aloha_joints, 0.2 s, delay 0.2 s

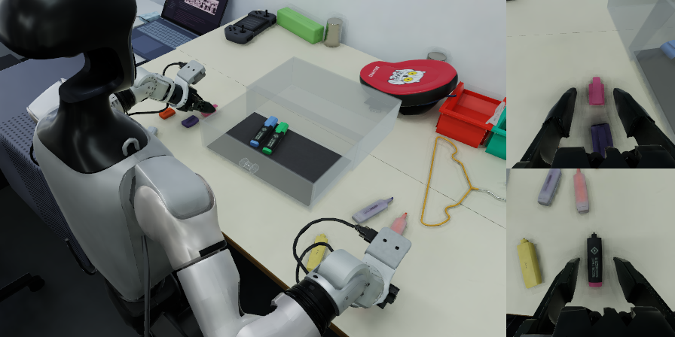R joints 17 -53 -22 -13 45 59 18, 233 -335 30, 61 3 -79, 4 -100 -2, 49. L joints -26 41 -6 17 -31 44 -14, 391 259 30, 77 -10 -63, -12 -99 1, 51. Camera -181 -432 667, 53 48 -70, 68 -74 0
[-0.447, 0.715, -0.107, 0.303, -0.544, 0.775, -0.244, 0.63, 0.292, -0.931, -0.382, -0.220, 0.782, 1.027, 0.309, 0.60]

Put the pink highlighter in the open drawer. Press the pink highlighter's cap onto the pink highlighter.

[-0.461, 0.689, -0.136, 0.397, -0.516, 0.695, -0.276, 0.63, 0.262, -0.897, -0.320, -0.171, 0.740, 0.968, 0.301, 0.61]
